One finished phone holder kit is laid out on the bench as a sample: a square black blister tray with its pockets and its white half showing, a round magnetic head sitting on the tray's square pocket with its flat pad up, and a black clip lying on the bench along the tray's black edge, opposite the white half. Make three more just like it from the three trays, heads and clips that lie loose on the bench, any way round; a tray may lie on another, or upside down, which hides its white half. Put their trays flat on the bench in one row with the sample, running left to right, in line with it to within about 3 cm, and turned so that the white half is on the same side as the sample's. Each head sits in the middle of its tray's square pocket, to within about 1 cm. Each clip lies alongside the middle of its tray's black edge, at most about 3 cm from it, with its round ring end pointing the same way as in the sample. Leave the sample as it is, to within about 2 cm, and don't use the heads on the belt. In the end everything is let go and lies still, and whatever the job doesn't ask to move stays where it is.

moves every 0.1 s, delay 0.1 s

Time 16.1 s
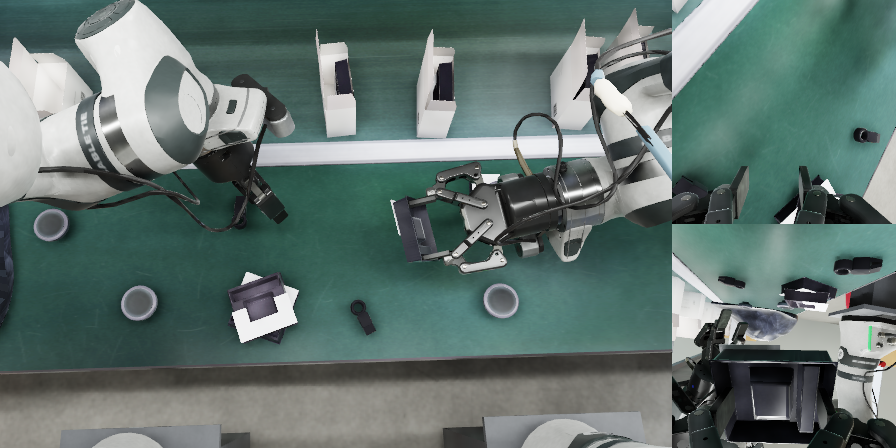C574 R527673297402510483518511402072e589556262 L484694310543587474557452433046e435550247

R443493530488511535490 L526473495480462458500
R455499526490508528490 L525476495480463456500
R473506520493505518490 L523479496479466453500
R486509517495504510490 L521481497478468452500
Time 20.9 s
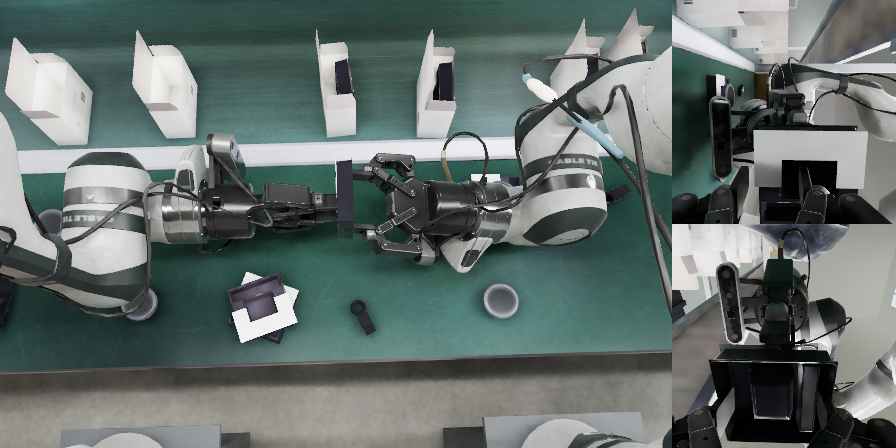C574 R506669306405469498502500400072e588576284 L509678305600501502501400500046e417565269

L500503503
L499502502
hold
hold
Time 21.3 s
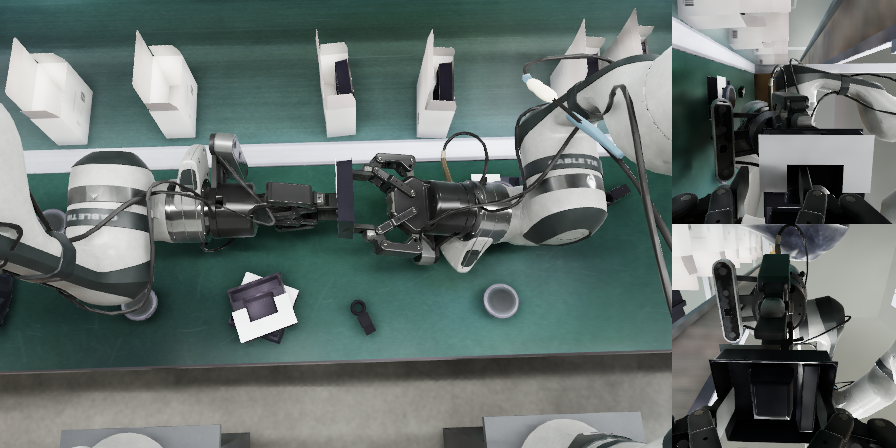C574 R506669306405469498502500400072e588576284 L509680306600501502501400499046e417567270

L499498499
L499498499
L499498499
L499498499
L500498499
L500498499
L500498499
L500498499
L500498499
L500498499
L500498499
L499498499
L499498499
L500498499501500500460
L500498499501500500460
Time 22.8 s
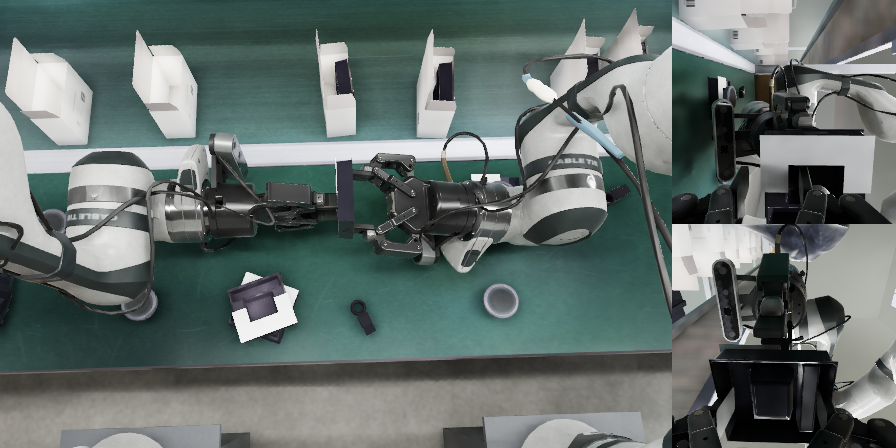C574 R506669306405469498502500400072e588576284 L509680306600501503501400499045e417567270

L500498499500500500460
L501499498500500500466
L501500498500500500476
L501500498500500500485
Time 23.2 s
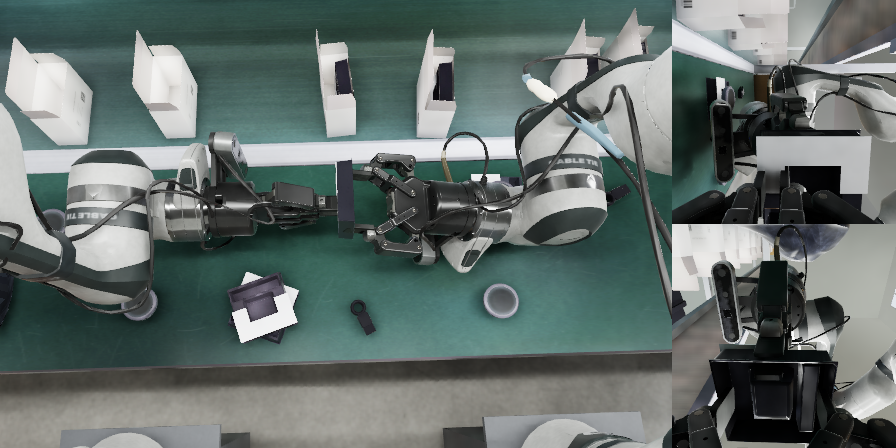C574 R506669306405469498502500400072e588576284 L509679306600500502501400499013e417566270

R501500500500500500518 L501500498500500500489
R501500500500500500518 L501500498500500500489
R504500500500500500518 L501500498500500500489
R507500500500500500508
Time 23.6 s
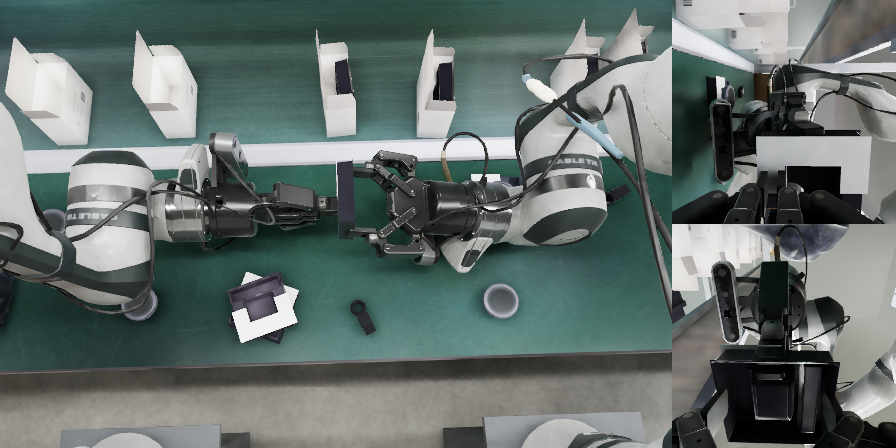C574 R506669306405469498502500400086e588576284 L509679306600500502501400499011e417566270

R517499500 L496500501
R527499499 L493500502
R536500497500498497500 L486501502498500502490
R541500495500497493500 L479502502496501504490
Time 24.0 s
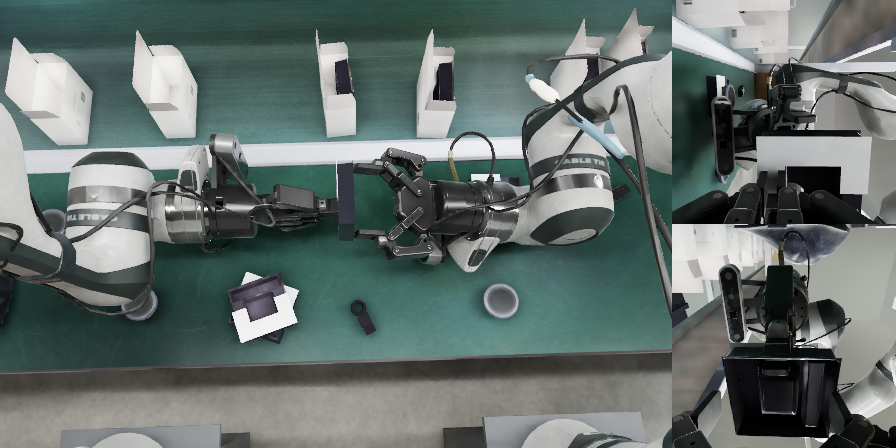C574 R510671306404470498502500400090e589575283 L509679306600501502501400499011e417566270

R533504489500495482495 L471506501486502513490
R522509483500493472495 L465509502477504521490
R508515474500488458500 L458514502467503533490
R501508475500489466500 L466511502472502530490
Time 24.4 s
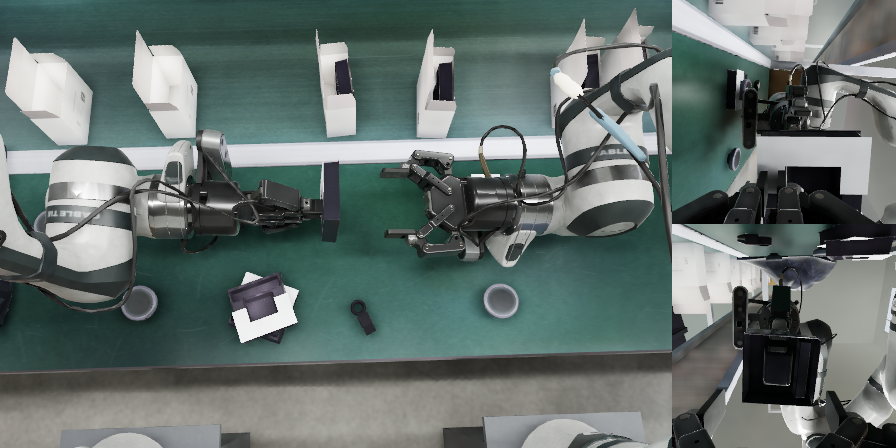C574 R519675306401488495505499400085e590569277 L502682306599511499511401512011e418563266

R496509470500487459500 L465513502468501535490
R497505475500490471500 L474511500474500529490
R499514470500488464500 L467517500470496536490
R502511476500491475500 L472515502477494529490
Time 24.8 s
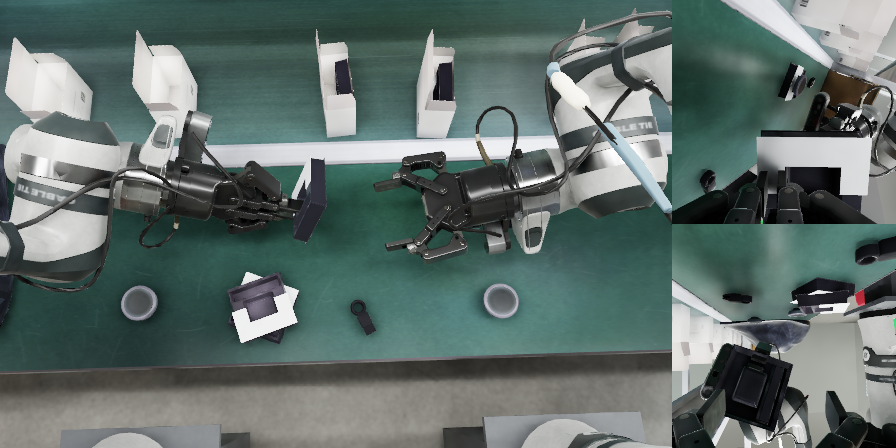C574 R518679301404523484515495401085e584555261 L493684306592537489538416538011e424554256

R503519472500488466500 L465518503474492534490
R503514478500491475500 L470515503479492529490
R502520474501489469500 L461519504476486537490
R501523471503487464500 L457521506476482541490
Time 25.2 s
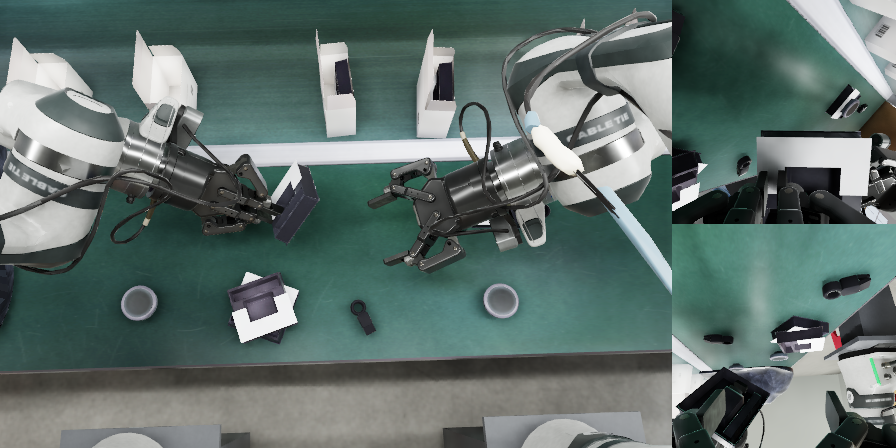C574 R517683296416549476522490403085e581548248 L485689305579559482557442558011e428551249

R502520475503489471500 L463518506480483536490
R500520474505488470500 L458518507484478538490
R502523473507487468500 L454520507486473541490
R505520478506490475500 L461517506491477533490
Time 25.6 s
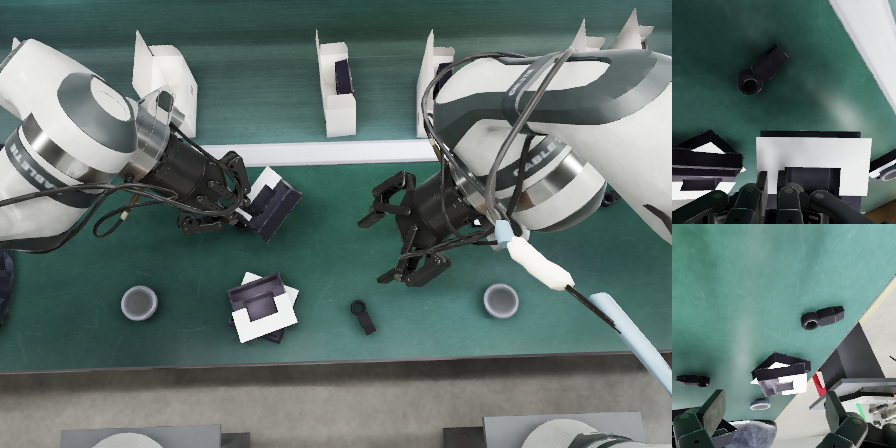C574 R516689290438573471528485405085e577546240 L474694306556580478560479577011e432549245

R502522476509490475500 L458517507496472534490
R503525475512489475500 L455519508500468535490
R505521479510491480500 L462516506501473528490
R502522476513490480500 L463515506505472526490
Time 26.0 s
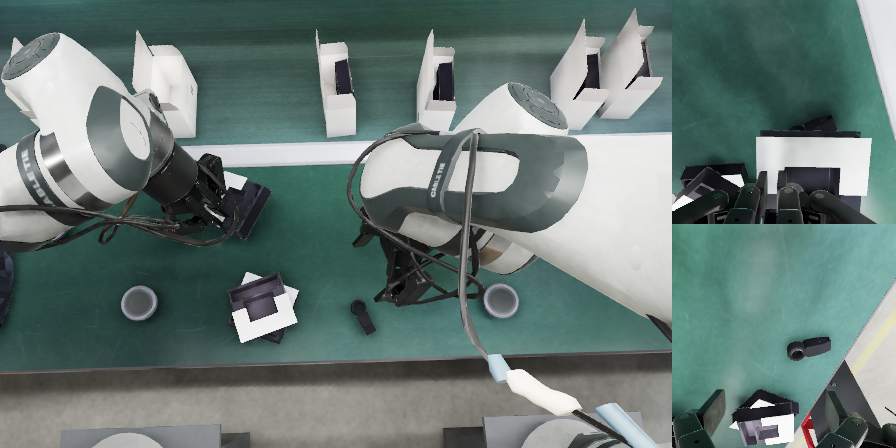C574 R516695285461588474532486406085e574545235 L461699307531594483541503591011e434547242

R503524476516489479500 L461516507509470527490
R503529474519488477500 L463519507510471525490
R500533472519488477500 L470522506511475520490
R498532474515490482500 L482524505509482512490
